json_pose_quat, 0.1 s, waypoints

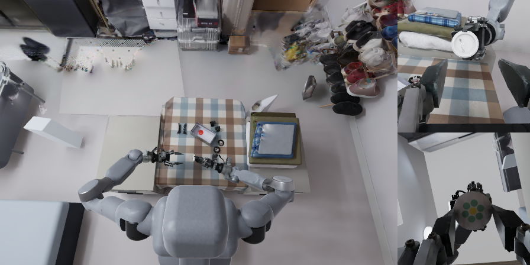R 347 17 261, 30 94 16, -9 20 -98, 43. L 339 101 271, 2 -99 -11, -100 -3 8, 57. Camera 63 1 1528, 34 0 -94, 3 -100 1
{"right": {"position": [0.347, 0.017, 0.261], "rotation": [0.760, -0.631, 0.145, -0.060], "gripper": 0.043}, "left": {"position": [0.339, 0.101, 0.271], "rotation": [0.485, 0.554, -0.499, 0.457], "gripper": 0.057}}

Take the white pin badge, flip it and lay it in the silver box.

{"right": {"position": [0.366, 0.010, 0.247], "rotation": [0.714, -0.681, 0.148, -0.068], "gripper": 0.031}, "left": {"position": [0.336, 0.130, 0.271], "rotation": [0.460, 0.576, -0.519, 0.433], "gripper": 0.058}}
